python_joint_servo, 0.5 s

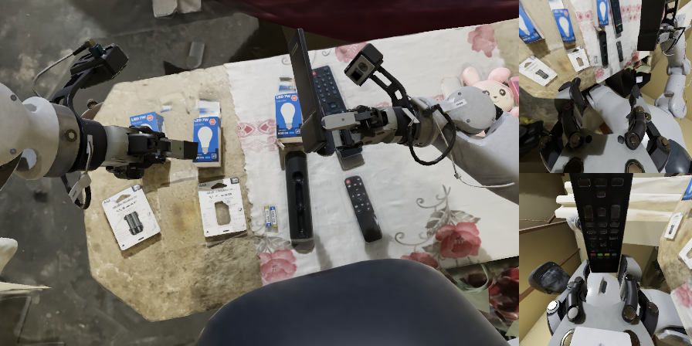R joints -30 -26 22 -96 83 -17 60, 392 -108 266, 4 97 23, 0 23 -97, 53. L joints -44 -33 15 -104 -58 31 -67, 376 113 342, 4 -58 -82, -19 -81 56, 79. Camera 196 25 898, 23 -5 -97, -19 -98 0
right.servo_j([-0.526, -0.460, 0.377, -1.670, 1.447, -0.301, 1.054])
right.gripper.move(0.053)
left.servo_j([-0.761, -0.575, 0.260, -1.822, -1.009, 0.541, -1.175])
left.gripper.move(0.079)

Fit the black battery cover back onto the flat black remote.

right.servo_j([-0.392, -0.411, 0.374, -1.577, 1.294, -0.096, 1.164])
right.gripper.move(0.012)
left.servo_j([-0.840, -0.457, 0.333, -1.938, -0.730, 0.470, -1.236])
